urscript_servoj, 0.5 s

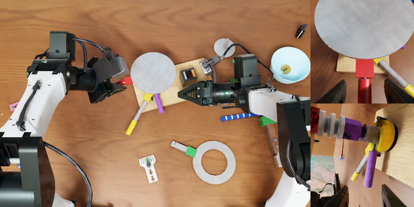R joints 10 114 54 3 -67 18, 349 -41 80, 7 94 -33, 27 -34 -90, 31. L joints -1 99 67 -40 44 63, 362 135 136, 23 -69 -69, -95 -32 1, 38. Camera 35 35 898, 33 1 -94, 1 -100 0
servoj([0.1687, 1.9917, 0.9343, 0.0597, -1.1745, 0.3137]) # right
rq_move(170) # right
servoj([-0.0147, 1.7320, 1.1666, -0.6998, 0.7692, 1.0917]) # left
rq_move(150) # left

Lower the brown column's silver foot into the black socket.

servoj([0.1536, 1.8868, 0.9438, -0.1556, -0.9731, 0.1984]) # right
rq_move(174) # right
servoj([0.0095, 1.7199, 1.1850, -0.7478, 0.7750, 1.1186]) # left
rq_move(148) # left
